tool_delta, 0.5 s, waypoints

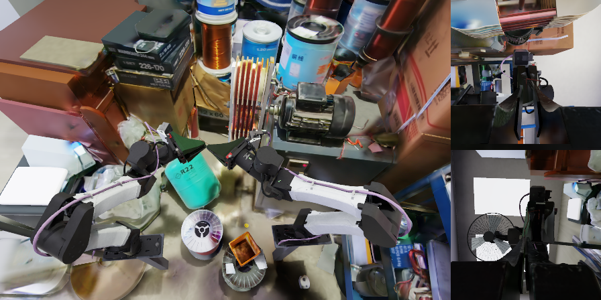R -44 606 416, -75 -4 66, -3 100 3, 1. L -81 625 439, 84 -11 52, -13 -99 0, 15. Camera 1396, 0 83 55, 100 0 0

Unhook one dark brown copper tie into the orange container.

R497500499500500500499 L500500500500500500485
